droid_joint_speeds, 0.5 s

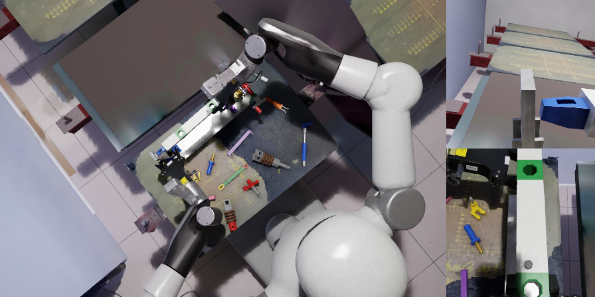R joints 107 33 -112 -63 68 14 68, 517 -49 203, -4 71 -71, 100 4 -2, 28. L joints -66 51 102 -116 -80 -24 64, 511 163 94, 96 -2 -26, 2 -99 16, 20. Camera 329 67 1302, 6 -5 -100, -63 -77 0

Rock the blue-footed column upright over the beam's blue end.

[-0.01, 0.01, 0.01, 0.00, 0.01, -0.01, 0.00, 1.00, -0.03, -0.07, 0.00, 0.00, 0.00, 0.13, 0.12, 1.00]
